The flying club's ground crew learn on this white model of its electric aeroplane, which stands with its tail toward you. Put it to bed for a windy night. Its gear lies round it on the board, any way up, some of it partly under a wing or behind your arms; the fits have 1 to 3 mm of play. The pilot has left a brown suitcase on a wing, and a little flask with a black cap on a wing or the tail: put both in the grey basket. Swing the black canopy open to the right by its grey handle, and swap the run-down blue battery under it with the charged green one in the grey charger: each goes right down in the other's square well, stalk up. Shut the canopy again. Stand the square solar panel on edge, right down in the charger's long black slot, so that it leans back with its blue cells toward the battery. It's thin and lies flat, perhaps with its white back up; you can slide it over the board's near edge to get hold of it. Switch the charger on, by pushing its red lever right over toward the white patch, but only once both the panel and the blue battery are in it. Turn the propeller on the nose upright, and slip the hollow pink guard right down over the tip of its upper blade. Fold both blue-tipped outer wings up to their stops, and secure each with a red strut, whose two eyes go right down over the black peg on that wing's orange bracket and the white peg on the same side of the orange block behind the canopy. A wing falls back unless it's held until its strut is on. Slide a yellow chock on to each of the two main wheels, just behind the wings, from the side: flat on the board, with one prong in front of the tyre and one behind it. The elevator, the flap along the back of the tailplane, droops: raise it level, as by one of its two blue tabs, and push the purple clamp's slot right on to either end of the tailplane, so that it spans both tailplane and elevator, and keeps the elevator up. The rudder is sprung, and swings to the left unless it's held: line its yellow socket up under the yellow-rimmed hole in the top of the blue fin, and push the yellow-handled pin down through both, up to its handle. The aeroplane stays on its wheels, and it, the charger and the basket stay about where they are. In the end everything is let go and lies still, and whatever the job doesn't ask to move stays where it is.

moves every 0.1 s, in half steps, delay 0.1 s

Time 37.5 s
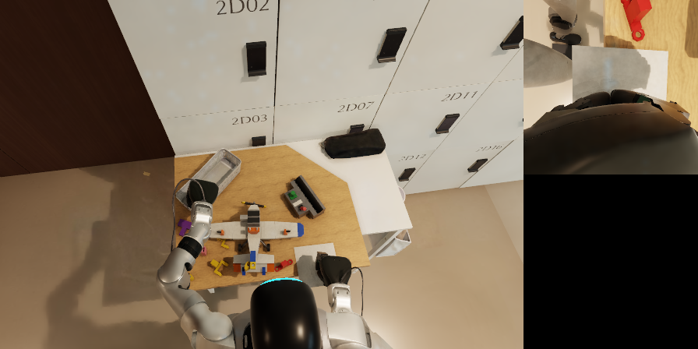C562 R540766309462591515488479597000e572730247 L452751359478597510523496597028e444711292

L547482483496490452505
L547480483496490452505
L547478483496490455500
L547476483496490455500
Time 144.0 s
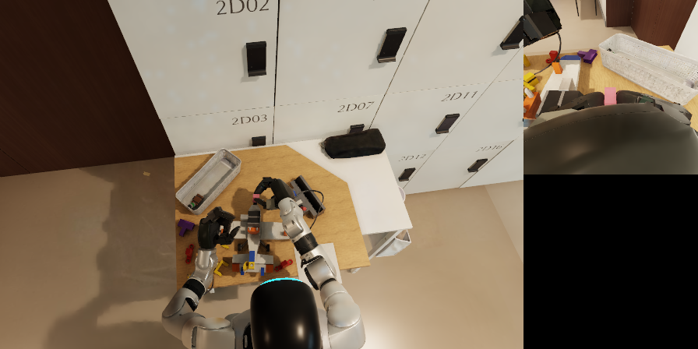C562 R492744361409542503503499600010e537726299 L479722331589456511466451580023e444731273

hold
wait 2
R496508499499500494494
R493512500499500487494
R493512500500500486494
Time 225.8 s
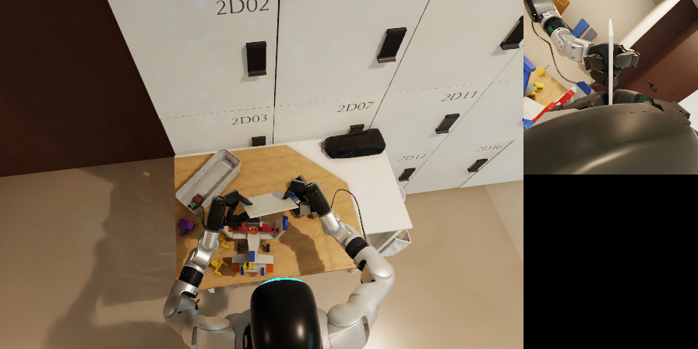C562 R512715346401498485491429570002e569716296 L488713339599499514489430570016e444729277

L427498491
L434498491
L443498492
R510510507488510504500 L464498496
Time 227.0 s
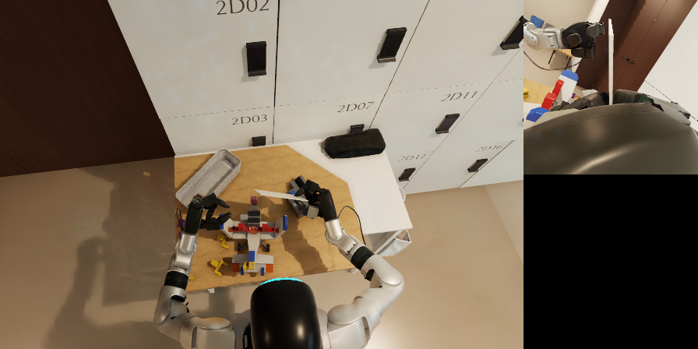C562 R522723351402489516519455587002e574716291 L474713337599498514489430570016e440727273

R534530517466530511500
R534530517465530510500
R534528517465530510500
R536530518465530510500
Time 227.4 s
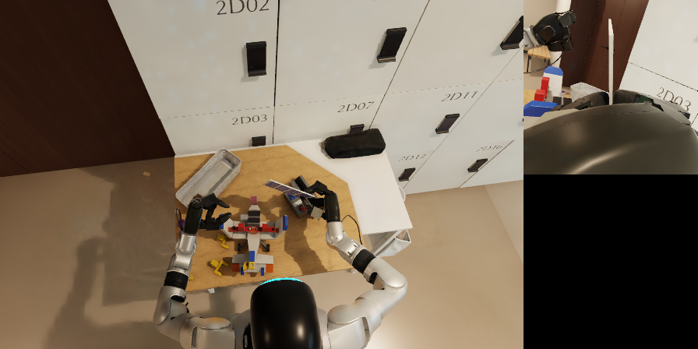C562 R527728355407488536537474589002e575716290 L474713337599498515488430571016e440727273

R536530518465530510500
R536532518465530510500
R535530516465528510500
R534528517466528511500
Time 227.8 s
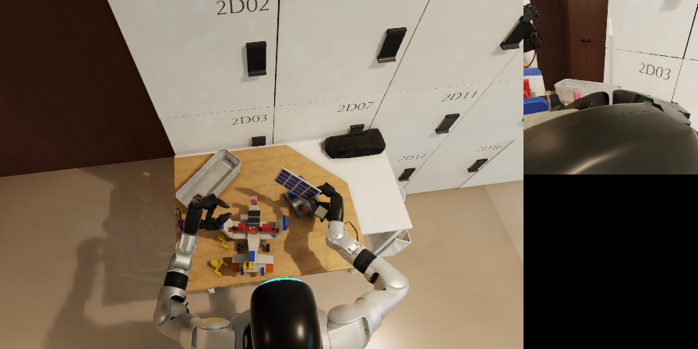C562 R534733358416493554554496584002e576715290 L474713337599498514489430571016e440727273

R531526518466528511500
R533526519466530511500
R535528520466530511500
R536528518466530511500
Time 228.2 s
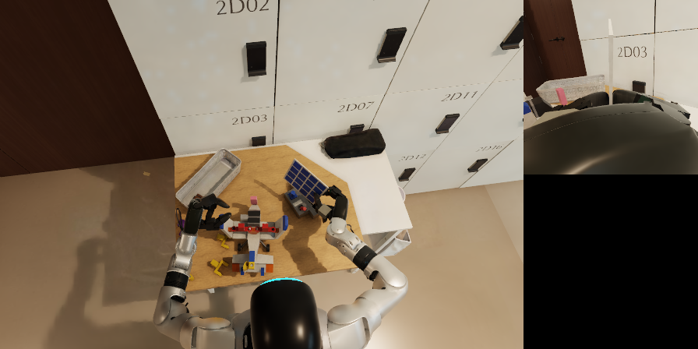C562 R539738361427500569568515572002e575714291 L474713337599498514489430571016e440727273

R536528518467530510500
R530530517470526509500
R525530514474522507500
R520528510480518506500e484518506
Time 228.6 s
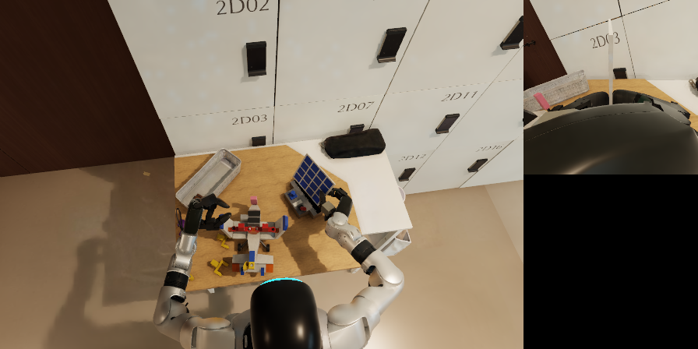C562 R545743365439510579577531556002e573714293 L474713337599498514489430571016e440727273

R515520507485512505500e487518501
R509514504493506503500
R511514502
R503520499
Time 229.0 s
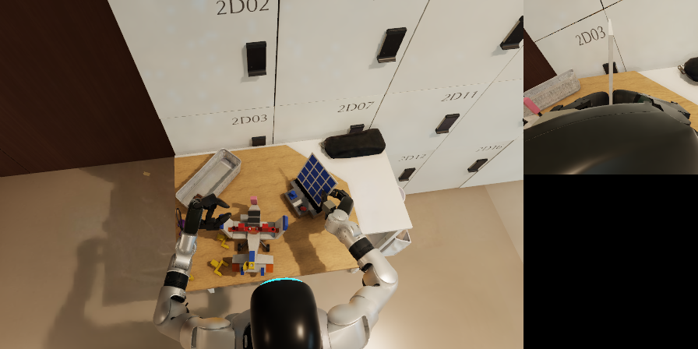C562 R547746366445514582580537547002e571717294 L474713337599498514489430571016e440727273

R501522498
R501522498
R501520498
R499514497
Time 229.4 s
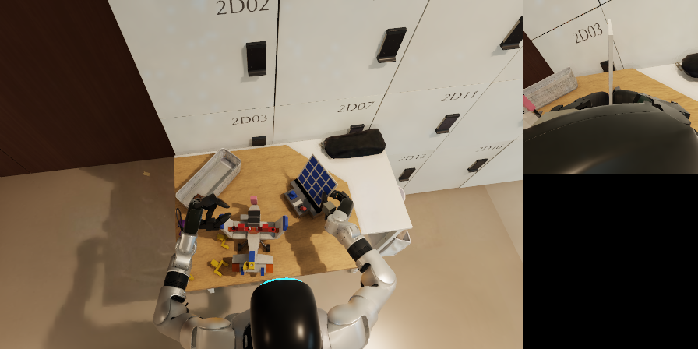C562 R547748366445514582580538547002e570718294 L474713337599498514489430571016e440727273

R501510496
R501508496
R498508496
R499506497
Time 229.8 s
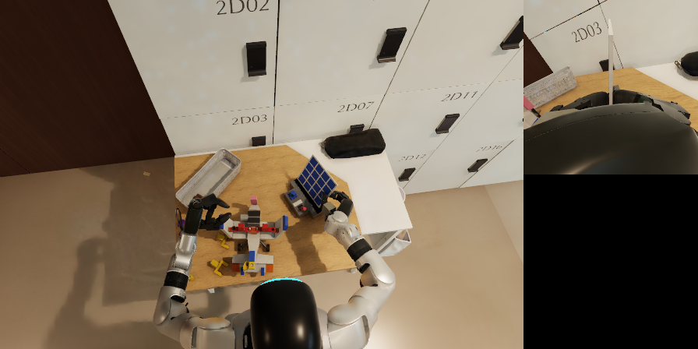C562 R547749366445514582580537547002e570718294 L474713337599498514489430571016e440727273

R499506497
R499504497
hold
hold
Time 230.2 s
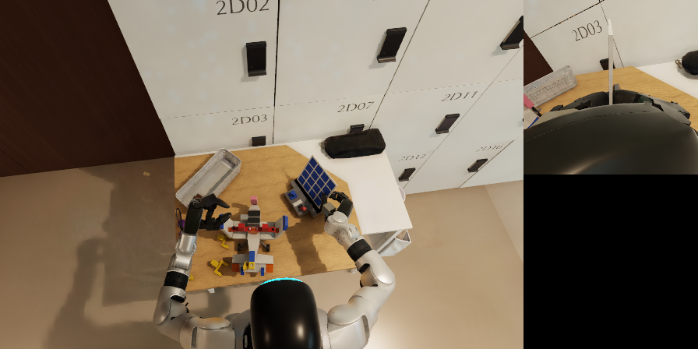C562 R547750366445515582580537547002e570718294 L474713337599498514489430571016e440727273

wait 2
R499502497498502499500
R501502496500504500500
R498506496
R496508495500504500500
R495512497
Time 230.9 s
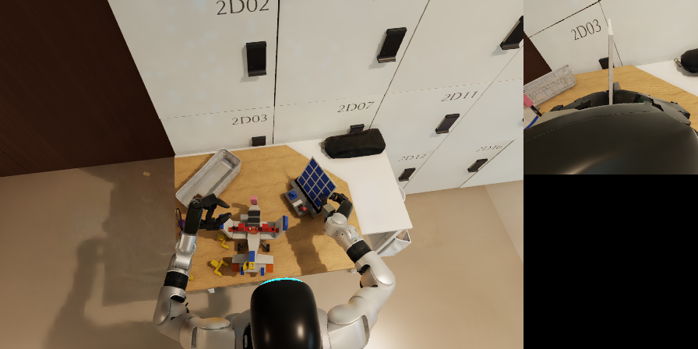C562 R547750365446515583581537546002e570719293 L474713337599498514489430571016e440727273

R495514497
R497512498
R498514499
R497514498
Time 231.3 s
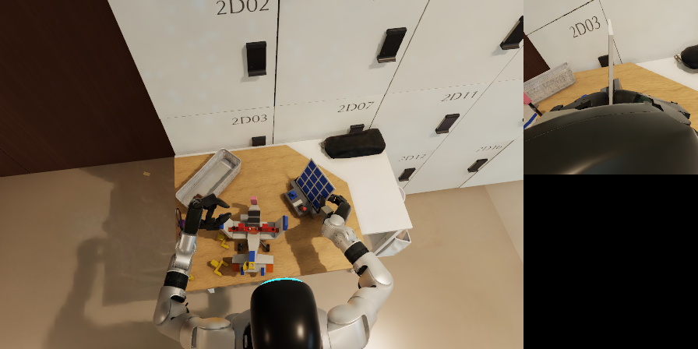C562 R546752365447515583581537545002e569720293 L474713337599498514489430571016e440727273

R497514498
R497514498
R497516498
R497514498
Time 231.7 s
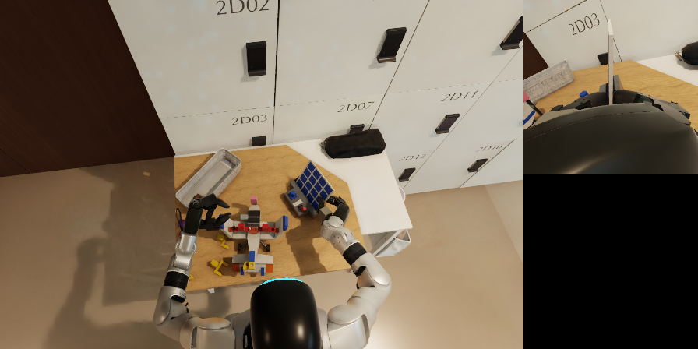C562 R546755364447515583581537545002e568721293 L474713337599498514489430571016e440727273

R497514498
R495516497
R496516495
R498510499
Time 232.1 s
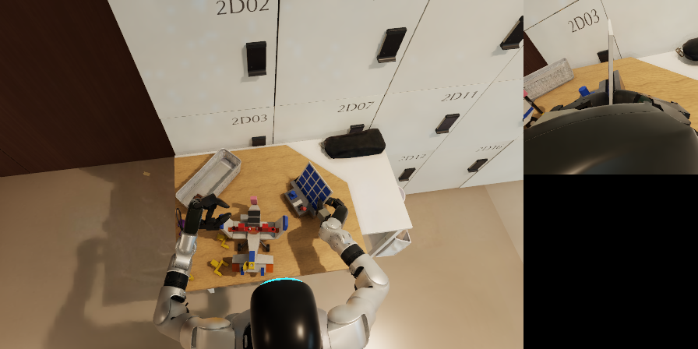C562 R545757364447515584581537545002e567722293 L474713337599498514489430571016e440727273

R500504500
hold
hold
hold
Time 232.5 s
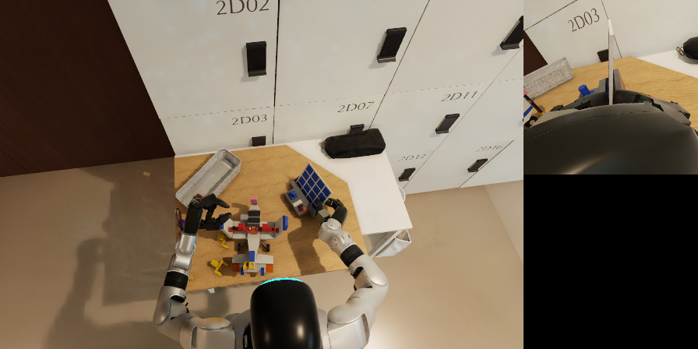C562 R545757364447515584581537545002e567723293 L474713337599498514489430571016e440727273

R500502500500500500525
R498502499500500500525
R498500499500500500520
R498500499500500500513
R500500500500500500510
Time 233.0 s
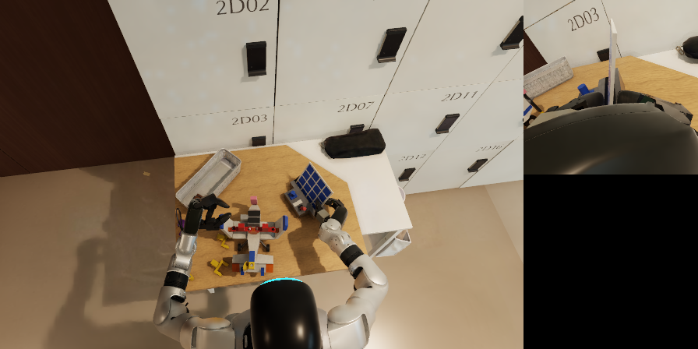C562 R545758364447515584581537545014e567723293 L474713337599498514489430571016e440727273

R498500499500500500507
R498500499500500500506
R498500499500500500506
R500500500500500500505
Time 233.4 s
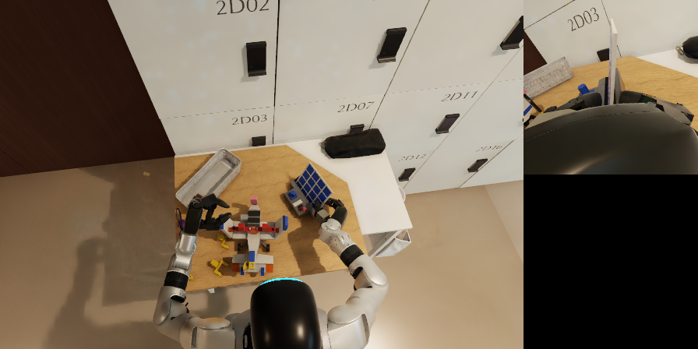C562 R545758364447515584582537545018e567723292 L474713337599498514489430571016e440727273

R511484486500500500505
R524468470500500500505
R526454460502498497505
R518448457504494491505
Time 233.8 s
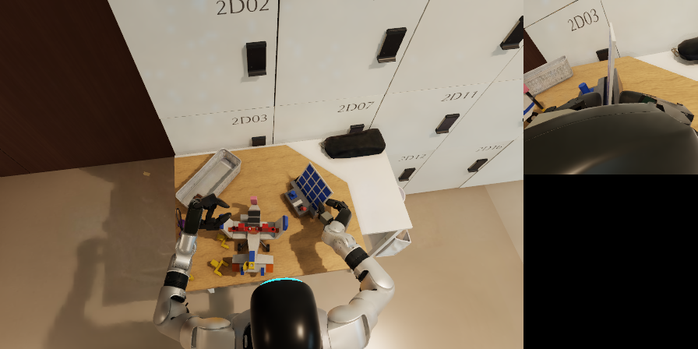C562 R548755360448516584582535545018e571721290 L474713337599498514489430571016e440727273

R502456463505490477529
R491466470507486467529
R484480477508484458524
R487488480509484456515
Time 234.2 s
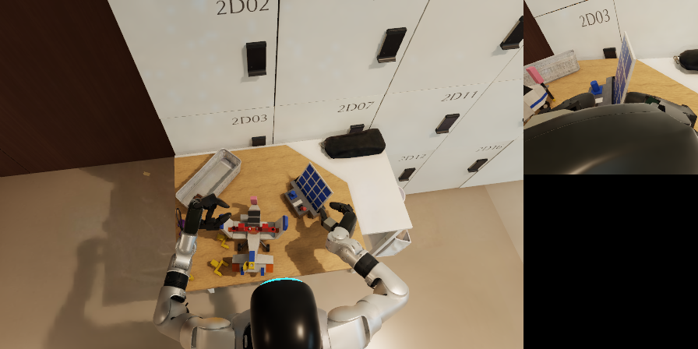C562 R548749354445522581583522551034e576718286 L474713337599498514489430571016e440727273

R489492483511484454510
R492494483511484454508
R494496484509486453506
R494496484509486453505e498506499
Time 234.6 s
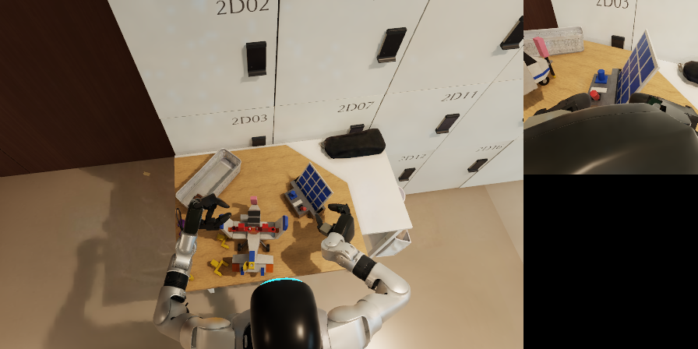C562 R545748350444532576580498560042e577717287 L474713337599498514489430571016e440727273

R493496486509486453505e496508499
R490494489511484454505
R491494492511486454505
R489498491509484453505
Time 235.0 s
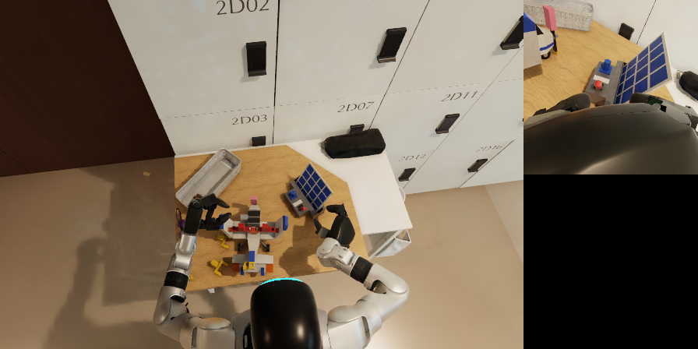C562 R543748348447543573571475566042e576717287 L474713337599498514489430571016e440727273

R488500492509484453500
R489500495509484453500e489516502
R487500498509486453500e484522502
R491494503511486454500
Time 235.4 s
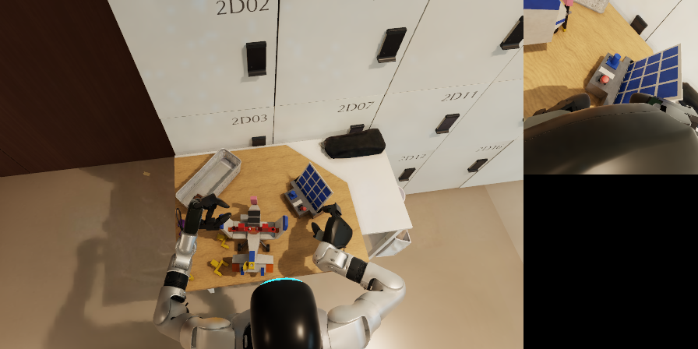C562 R540748346452553570554455571043e574718289 L474713337599498514489430571016e440727273

R493492507512486453500
R490496508509486453500
R487500508509486453500e480514509
R491502511509486453500e481516507
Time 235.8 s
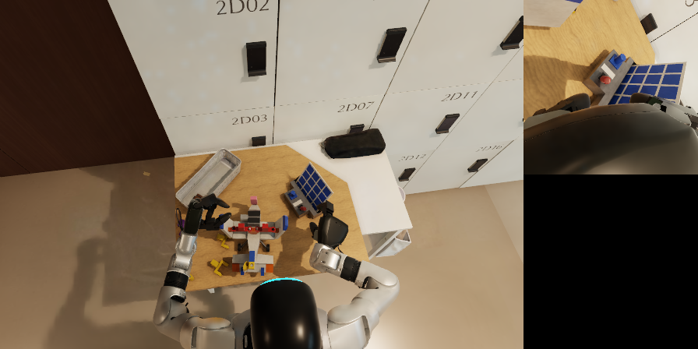C562 R537748347460561569533440573043e571720291 L474713337599498514489430571016e440727273

R491498513512486453500
R495496516510488452500
R491500513510486452500
R490504512507486452500
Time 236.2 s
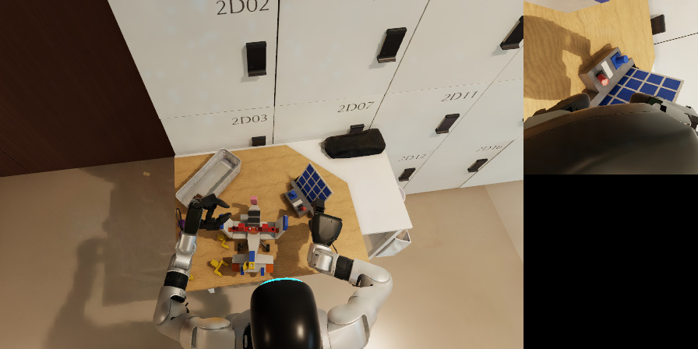C562 R534747349471566569508430571043e568721293 L474713337599498514489430571016e440727273

R489510514507486452500e478508512
R486514517509486453500e474512511
R488520530512490460500
R490532541507492467500
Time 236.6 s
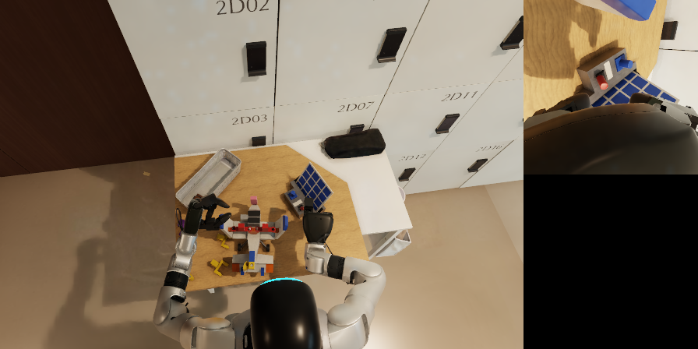C562 R531750351481569570483428567043e564721296 L474713337599498514489430571016e440727273

R492536545506496480500
R496530543502498489500
R501518532
R499504528
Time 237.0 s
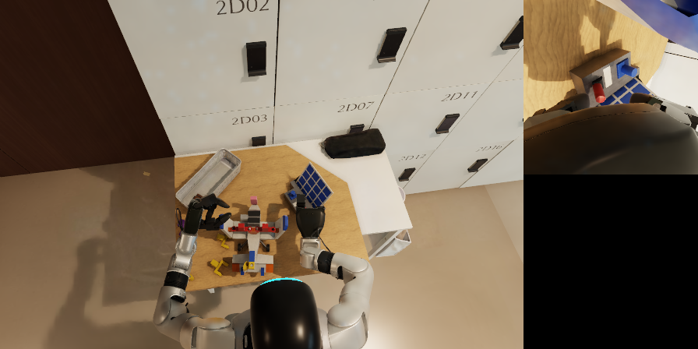C562 R529756357486570570474429565043e557723299 L474713337599498514489430571016e440727273

R494498524
R494496520e484506502
R495496518e486506500
R494490520
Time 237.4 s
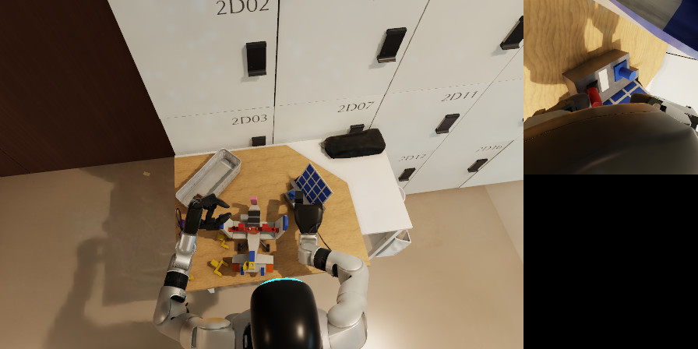C562 R528757360487570570473430566043e554723300 L474713337599498514489430571016e440727273

R493492522
R494492517
R494490517
R494490517
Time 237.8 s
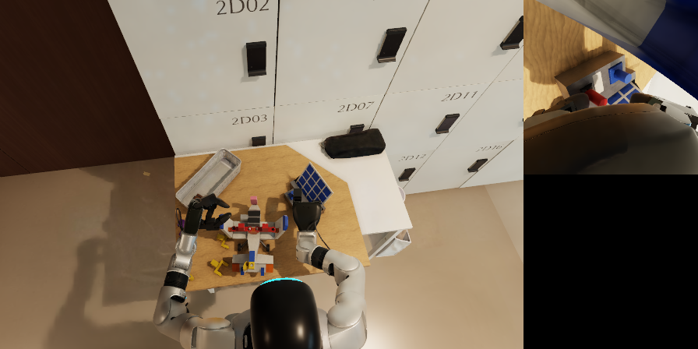C562 R527757362487570570473429566044e552724300 L474713337599498514489430571016e440727273

R494492517
R496492514
R499492509
R500492507
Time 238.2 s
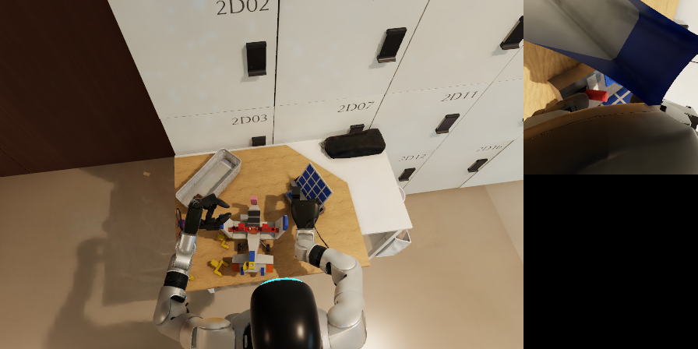C562 R526757364487570570474429565044e551724300 L474713337599498514489430571016e440726273

R500492507
R500492507
R500492507
R500492507
R500494507
R502476497 L501472503498500503525
R506458487 L502444504497502505525
R505444482 L507444507487504516520
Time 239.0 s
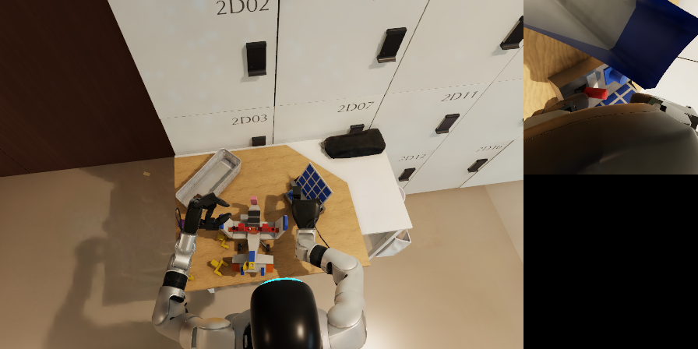C562 R526756363487570570473429565045e552723300 L474711337599500515490430571024e438725273

R501444479 L512458510478506524513
R500462488 L513482513469506530509
R501478496 L516496513465506532507
R501490503 L510504511465506532506
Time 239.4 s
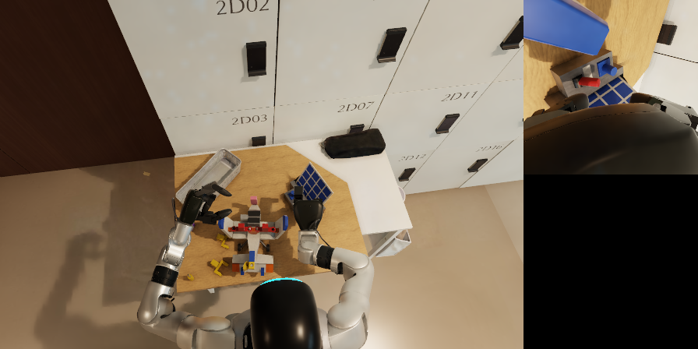C562 R526749360487570570473429565045e557720301 L476704339598517510502439579035e433716274

R504492505 L503504509467504533505
R505492508 L495504508467502533505
R505492508 L490504505465500535505
R504494505 L483504504465498535505
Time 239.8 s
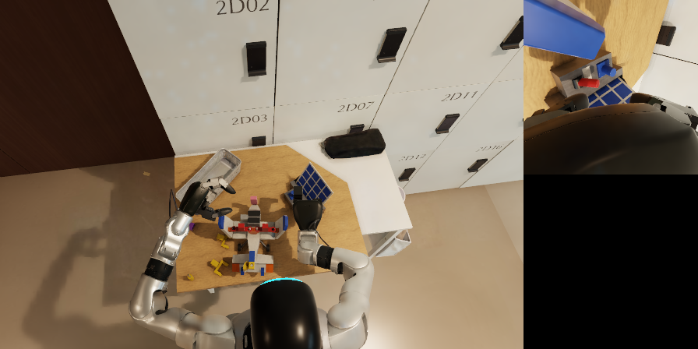C562 R526748360486570570473429565045e557720301 L476704340592539502516457589036e431707276

R503498502 L477504502465498535500
L473502501467498536500
L467502503469496537500
L460502503472494539500
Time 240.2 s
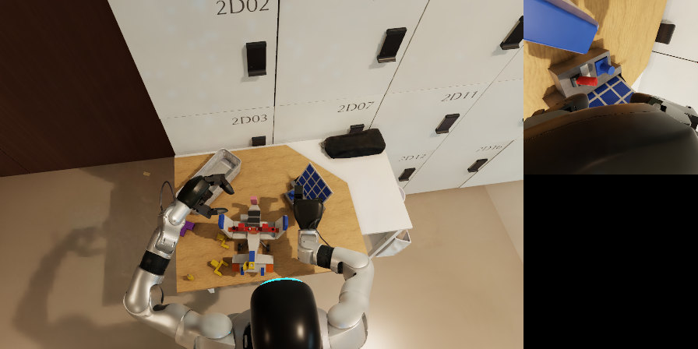C562 R527748360487570571473429565045e557719301 L474704340582557491525479594037e431699279

L458502502474494540500
L454500501476494544500
L453498503478494545500
L451498502478494545500
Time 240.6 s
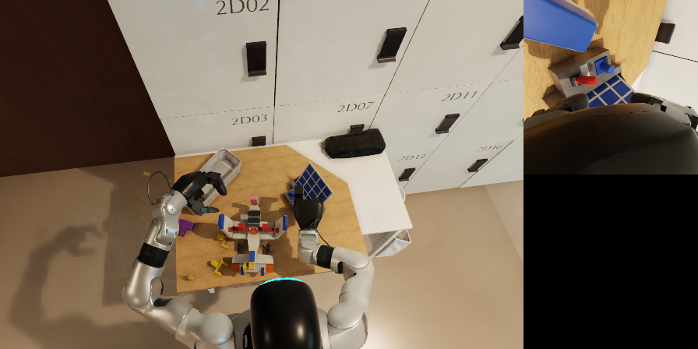C562 R527748360487570571473429565045e557719301 L469703339565574481528499596037e433692282

L454498501479494544500
L452504500479494544500
L452506500479494544500
L458534499480494537500
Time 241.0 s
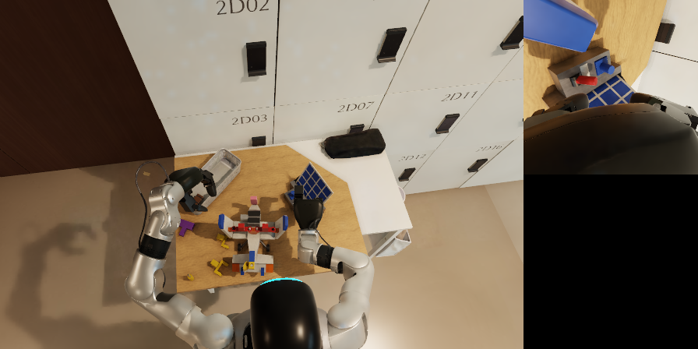C562 R527748360487570571473429565045e557719301 L462702338544585472525518595037e435687285

L461560498484494532500
L474550500490494520500
L489552502498494506500
L499560504504494493500
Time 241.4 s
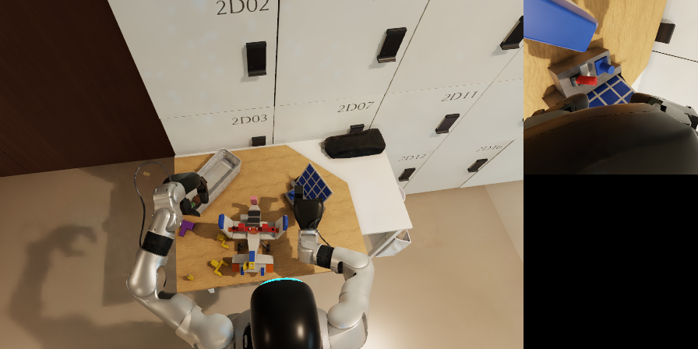C562 R527748360487570571473429565045e557719301 L456711338531588465519531593037e435688285

L503576502506494487500
L506546506508496488500
L505544508509496487500
L506552509509494487500
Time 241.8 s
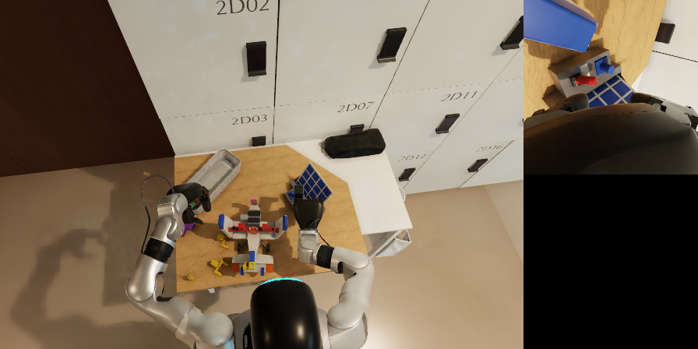C562 R527748360487570571473429565045e557719301 L456724337537587466518529594037e433694283

L508570505508494484500
L506544509509496489500e499536494
L506546509510498488500e501538496
L504552512510496488500
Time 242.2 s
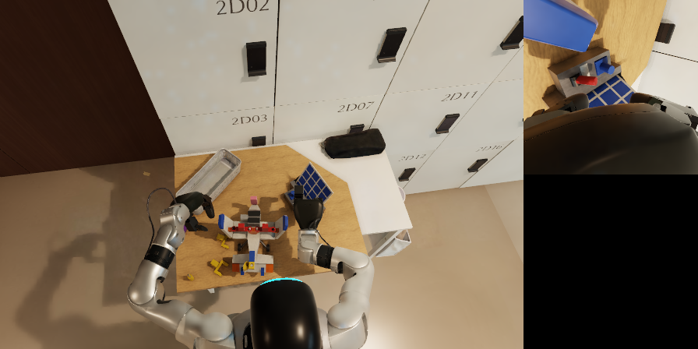C562 R527748360487570571473429565045e557719301 L458736336545583468519527595037e432700282

L502568511509494487500
L501546510509494489500
L501542510508496491500
L499540509508496491500
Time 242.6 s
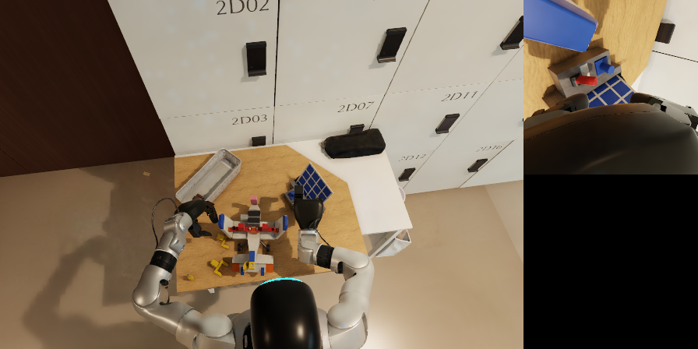C562 R527748360487570571473429565045e557719301 L459747336551581471518522596037e433707281

L500544507505496492500
L497538508504496493500
L497530508504496493500
L497526505503496495500
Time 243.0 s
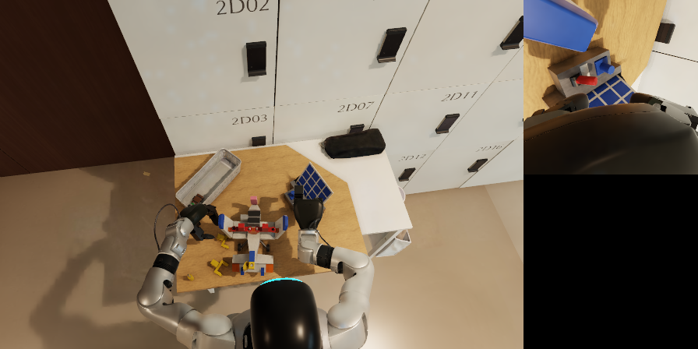C562 R527748360487570571473429565045e557719301 L460754337557578474518519596037e434711281

L495520504
L497516505
L498516503503498499500
L498518503
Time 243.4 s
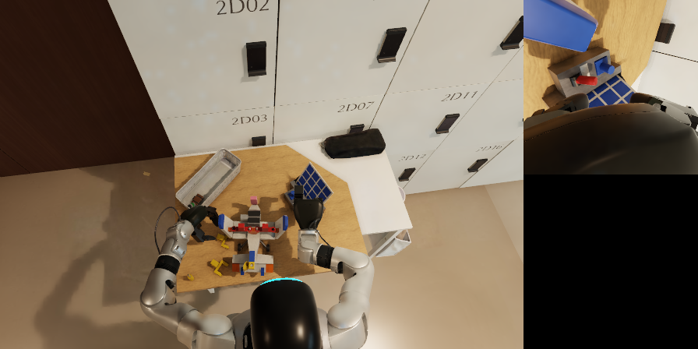C562 R527748360487570571473429565045e557719301 L460758337559577475517518597037e435713281

L498518503501498498500
L496514502
L494508501
L496504502
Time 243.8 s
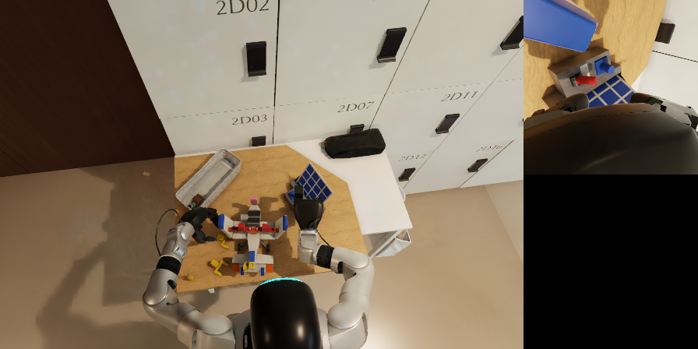C562 R527748360487570571473429565045e557719301 L460760337560576476517517597037e436715281

L496502502
L496502502
hold
hold
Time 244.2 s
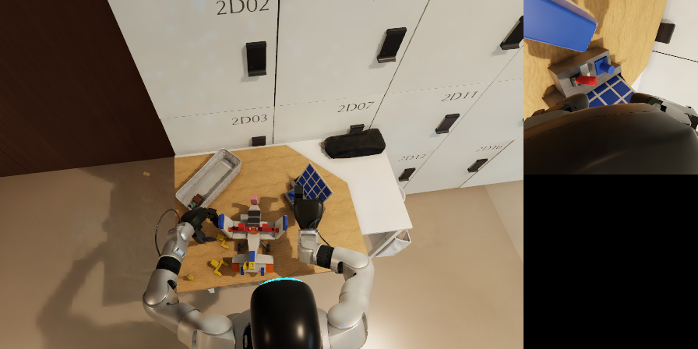C562 R527748360487570571473429565045e557719301 L460760337560576476517517597037e436715281

hold
hold
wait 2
L506510499
L508520498
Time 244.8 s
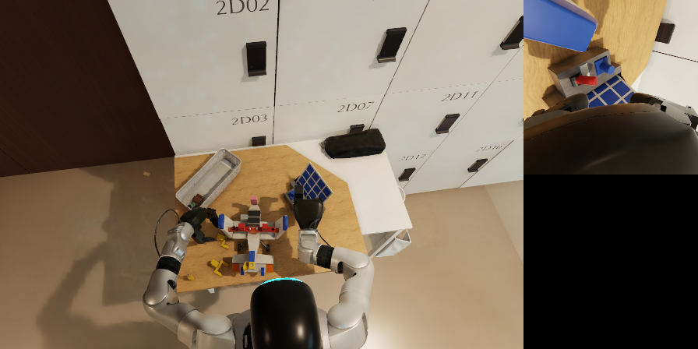C562 R527748360487569571473429565045e557719301 L460761337560576476516517597037e436715281

L511526498
L505524496
L503520495
L502518494
